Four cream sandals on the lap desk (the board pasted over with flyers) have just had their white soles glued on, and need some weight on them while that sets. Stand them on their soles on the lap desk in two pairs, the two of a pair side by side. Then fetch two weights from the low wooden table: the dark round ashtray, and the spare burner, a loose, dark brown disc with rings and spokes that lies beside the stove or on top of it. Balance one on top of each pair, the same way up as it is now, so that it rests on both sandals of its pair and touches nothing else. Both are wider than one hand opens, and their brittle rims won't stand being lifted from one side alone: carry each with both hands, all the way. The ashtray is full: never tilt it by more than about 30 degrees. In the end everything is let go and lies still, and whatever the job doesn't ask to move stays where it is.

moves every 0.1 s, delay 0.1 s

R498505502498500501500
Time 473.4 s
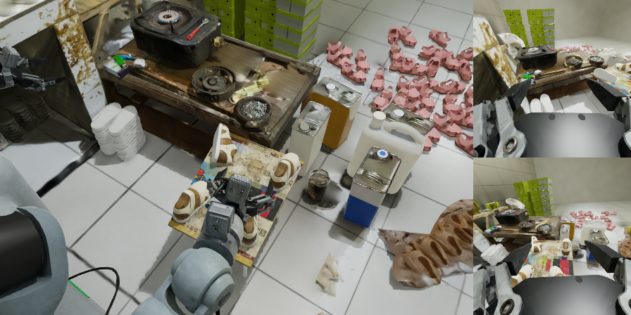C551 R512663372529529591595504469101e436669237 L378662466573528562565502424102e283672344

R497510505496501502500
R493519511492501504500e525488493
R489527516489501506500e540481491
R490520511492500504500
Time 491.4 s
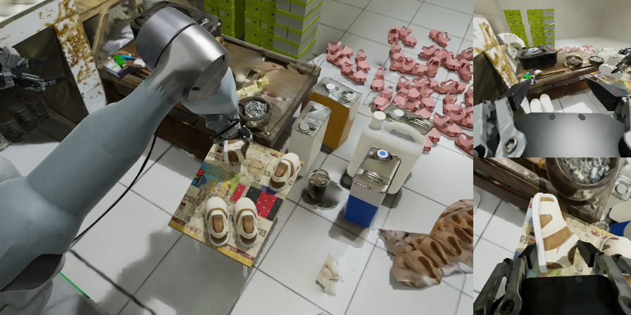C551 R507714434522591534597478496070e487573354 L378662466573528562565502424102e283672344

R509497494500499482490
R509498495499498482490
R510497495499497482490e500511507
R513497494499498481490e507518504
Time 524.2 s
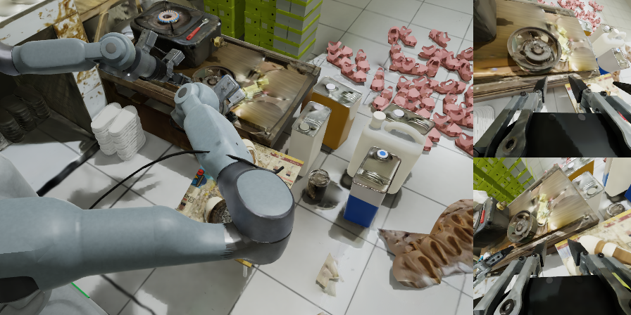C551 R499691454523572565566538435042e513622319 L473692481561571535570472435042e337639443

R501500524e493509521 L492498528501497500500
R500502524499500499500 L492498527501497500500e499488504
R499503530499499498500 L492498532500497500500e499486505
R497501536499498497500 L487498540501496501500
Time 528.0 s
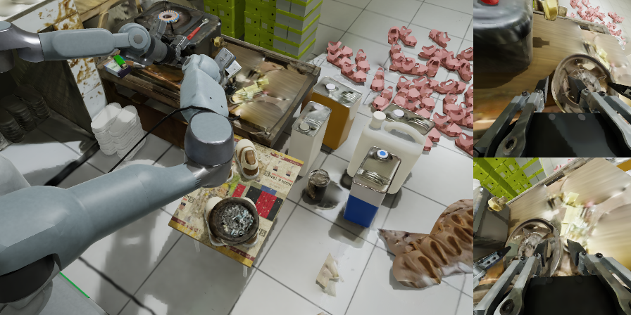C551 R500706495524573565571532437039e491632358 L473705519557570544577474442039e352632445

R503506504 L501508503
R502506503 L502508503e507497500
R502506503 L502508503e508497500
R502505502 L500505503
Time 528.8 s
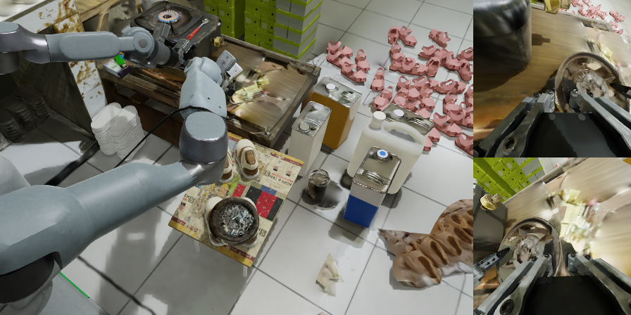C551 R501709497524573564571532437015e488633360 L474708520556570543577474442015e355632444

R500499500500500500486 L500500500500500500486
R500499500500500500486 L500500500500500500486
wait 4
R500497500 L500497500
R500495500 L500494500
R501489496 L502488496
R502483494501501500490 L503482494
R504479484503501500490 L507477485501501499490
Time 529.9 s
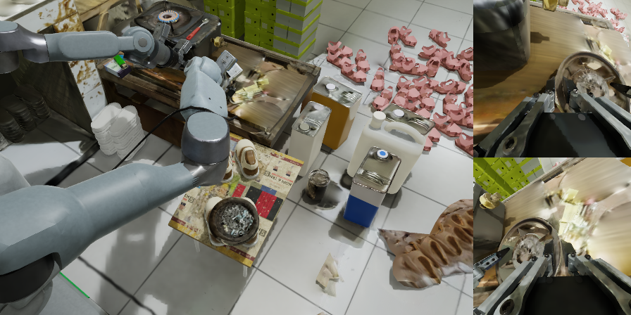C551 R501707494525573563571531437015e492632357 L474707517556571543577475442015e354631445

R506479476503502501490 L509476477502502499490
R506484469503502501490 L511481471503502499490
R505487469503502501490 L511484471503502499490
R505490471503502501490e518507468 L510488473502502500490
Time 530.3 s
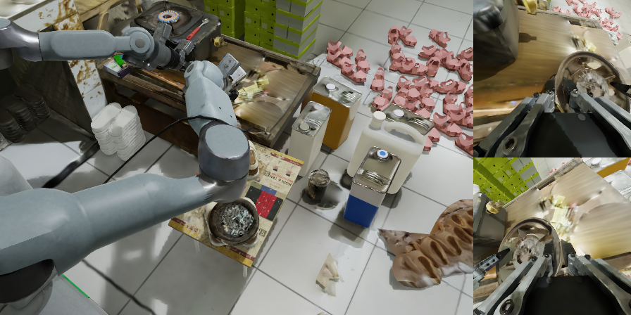C551 R505702482526572565569533435015e500631346 L478701505557570543575476439015e351630445

R504491471503502501490e515508468 L509488473502502500490
R505490470503502501490 L510487472502502499490
R505490472 L510487473
R505490471503502500490 L510488473502502499490
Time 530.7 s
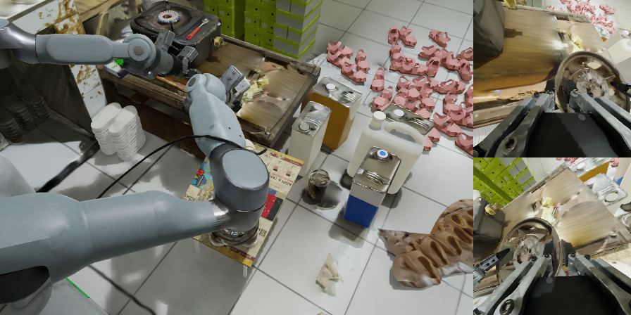C551 R507700469527571565567535434015e507632332 L482699493557570542574478436014e351630445

R505491469503502500490 L511488471502502500490
R505491470503502501490 L511489472502502500490e503507498
R506491470503502501490e507505466 L511489472502502499490e502509497
R505492469503502500490e506506465 L510490470502502499490
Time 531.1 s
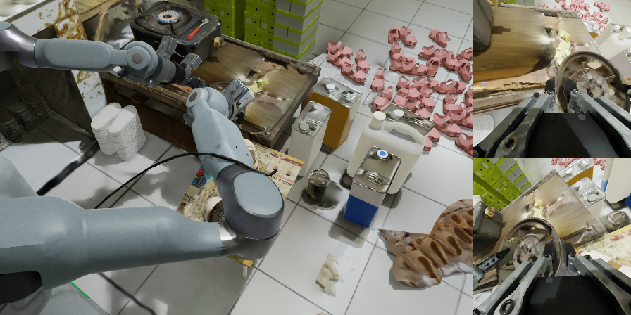C551 R510699455529569566564537433015e511632319 L486696480558570542572480433014e352631445

R504493471502502501490 L510490472502502499490
R505494471502502501490 L510491472502502499490
R506495468503502500490 L511492470503502499490
R506497469503502500490 L510494471503502499490
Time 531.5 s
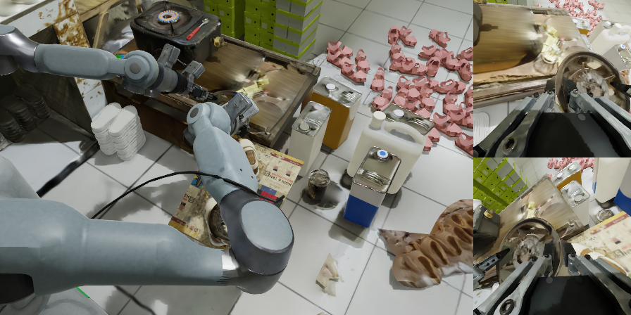C551 R513698442531568567562539432015e513632305 L489695467559569542570482430015e354634444

R505497470503502501490 L510495472502502500490e509511495
R505498468503502501490 L510495470502502500490e510512494
R505497470503502500490e497500467 L510495472502502499490
R504497471503502500490e496500467 L510494472502502499490
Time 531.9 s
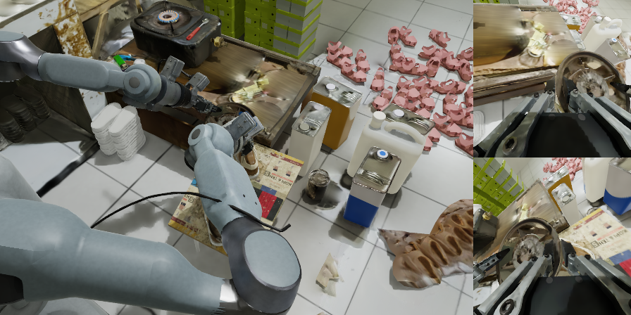C551 R516699428533566567559541431015e513630291 L493695454560568541567484428015e359637442

R505497469503503501490 L510494470503502500490
R505497470502502500490 L510494472502502500490
R504500475502502500490 L509498477502502499490
R503503480 L507502481e508512493
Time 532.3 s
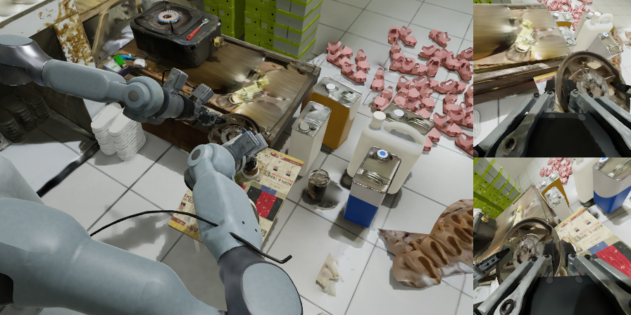C551 R518699415535565568556543430015e511628279 L496695443561568541565486425015e364639440

R502505483502501501490 L505504484501501500490e507512493
R501502490 L504500491
R501502496 L504500496
R501503498 L503503499
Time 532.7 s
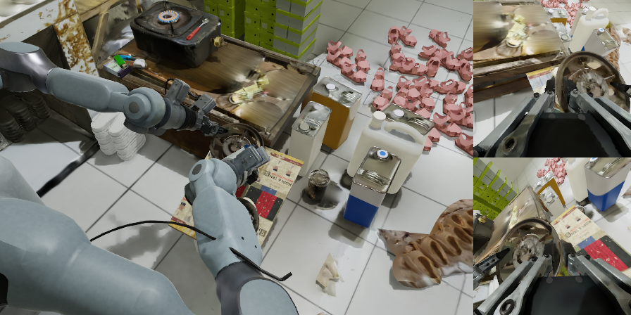C551 R519702410535565568555544429015e510626274 L497697437561568540564487424015e366642438

R501505498 L503504499501500499490
R500504499 L503503500
R500503500 L503502500
R500503501 L502502501
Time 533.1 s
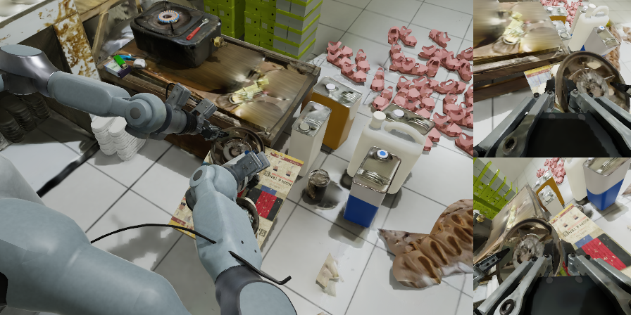C551 R519706408535565568555544429015e510627273 L498701436561568540564488424015e367643437

R500503502 L502503503
R500502502 L502502503
R500500503 L502499504
R500498503 L501498504
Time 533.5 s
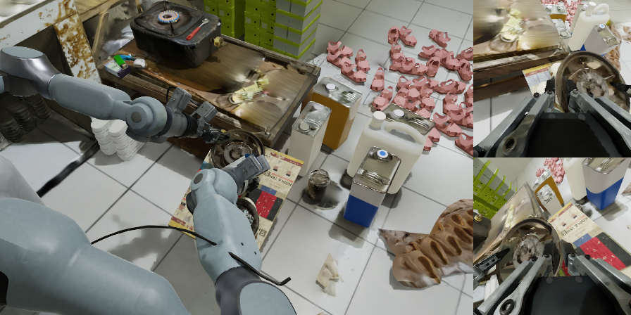C551 R520707408535565568555544429015e510627273 L498702435562568540563487424015e367644437

R500498503 L501498504
R499498503 L501498503
R499498503 L501498503
R499498502 L501498503
R499499502 L501498503
R499499501 L501498502
L501498502
L501498502
R499499501501500500523 L500498502501500499524
R499499501501500500523 L500498502501500499524
R500500500500500500519 L500500499500500500520
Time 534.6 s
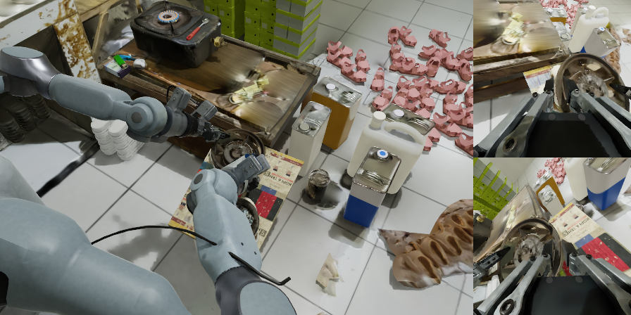C551 R519706409534563569556546431032e510627274 L499701437562566541564488424032e367644437

R503502497499501499506 L499501498499500501505
R503502497
R502502498
R501502499
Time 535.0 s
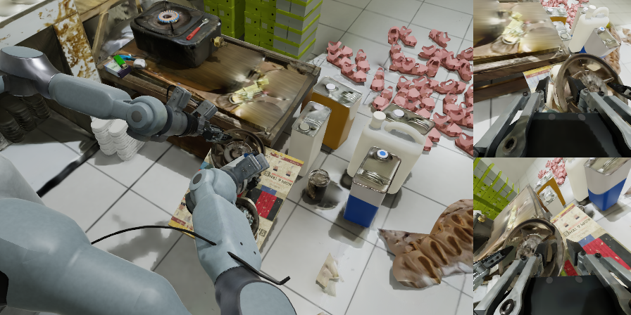C551 R519706409535563569556545430037e510627273 L498701437562567541564487424037e367644437

hold
R501497498 L499497499
R502492496 L499492499
R502481493 L498480498
R502472491 L497471498
R506465495 L501463502
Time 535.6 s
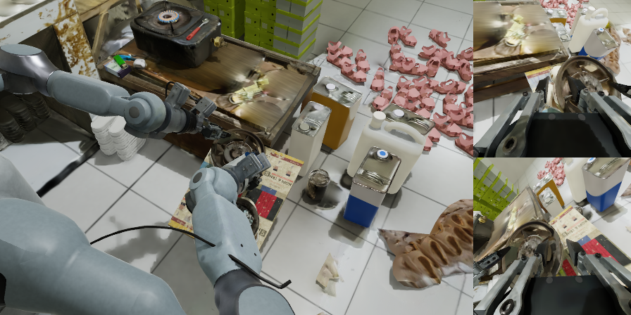C551 R520700406536564568555545430037e509624271 L497695436561567541564488424037e367642438

R508463500 L504461506
R513465509 L509464513e504492502
R514470514 L512470517e506493500
R513479513 L511481515
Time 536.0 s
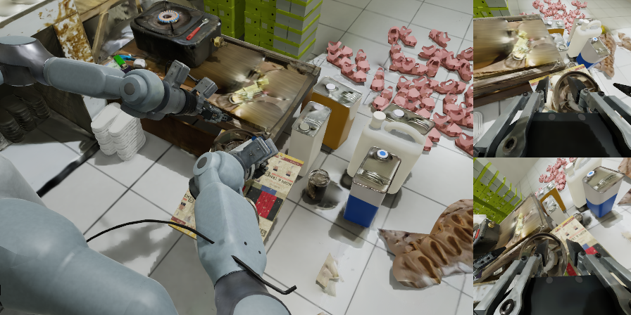C551 R524687408535564568556545430037e509621268 L500681440562567541564488424037e368637439

R510486511 L509488512
R505494506 L505495505
R502498502e499505500 L502498502
Re499505499
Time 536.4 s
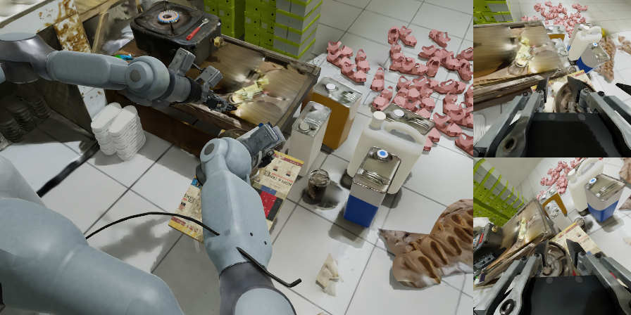C551 R527684411536563569556545430037e510621270 L502678443562567541564488424037e370635440

hold
hold
hold
hold
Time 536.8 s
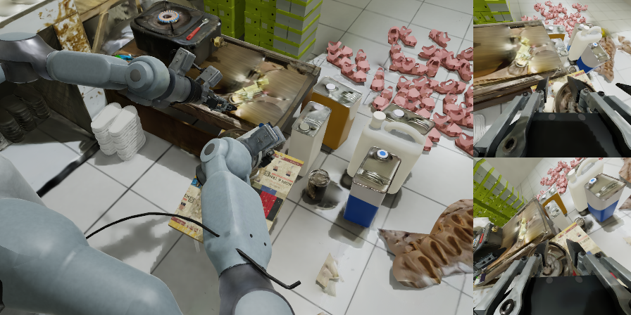C551 R527684411536563569555545430037e510622270 L502678443562567541564488424037e370635440

hold
hold
hold
hold
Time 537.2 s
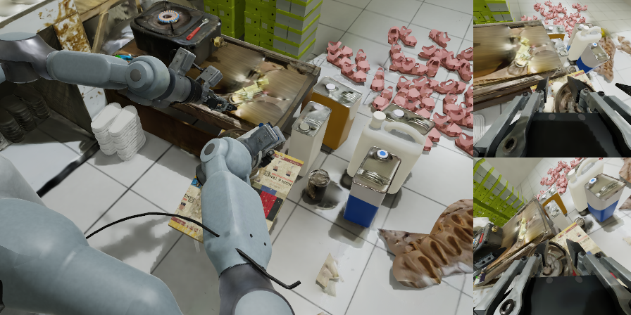C551 R527684411536563569556545430037e510622270 L502678443562567541564488424037e370635440

hold
hold
hold
hold
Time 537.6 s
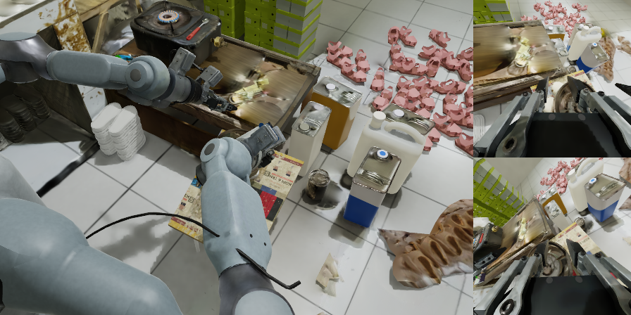C551 R527684411536563569556545430037e510622270 L502678443562567541564487424037e370635440

hold
hold
hold
hold
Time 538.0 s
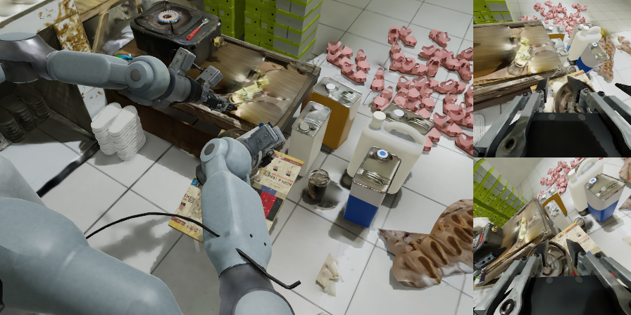C551 R527684411536563569556545430037e510622270 L502678443562567541564487424037e370635440

done
